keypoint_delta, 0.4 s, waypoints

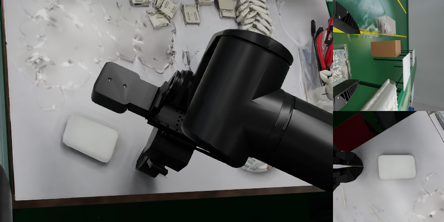R 268 832 324, 1 100 1, 33 -1 94, 0. L -315 661 435, 4 26 96, 100 -1 -4, 94. Camera 846, 31 85 42, 94 -34 0

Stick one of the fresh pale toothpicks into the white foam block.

R500484501500499501497500492
